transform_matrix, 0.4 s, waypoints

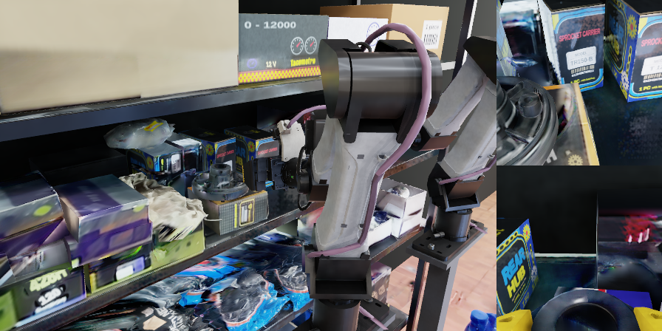R 326 -271 177, 100 6 -5, 6 -100 0, 52. L 292 40 136, 95 -21 -21, -22 -97 -3, 93. Camera -245 586 420, 70 -63 -34, -67 -74 0
right matrix: 0.053 0.064 0.997 0.326 0.002 -0.998 0.064 -0.271 0.999 -0.001 -0.053 0.177; gripper: 0.052
left matrix: 0.200 -0.223 0.954 0.292 -0.075 -0.974 -0.212 0.040 0.977 -0.029 -0.212 0.136; gripper: 0.093

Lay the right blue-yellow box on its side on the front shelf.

right matrix: 0.061 -0.143 0.988 0.230 0.048 -0.988 -0.146 -0.337 0.997 0.056 -0.053 0.217; gripper: 0.035
left matrix: 0.155 -0.082 0.984 0.366 -0.047 -0.996 -0.076 -0.094 0.987 -0.035 -0.159 0.122; gripper: 0.094
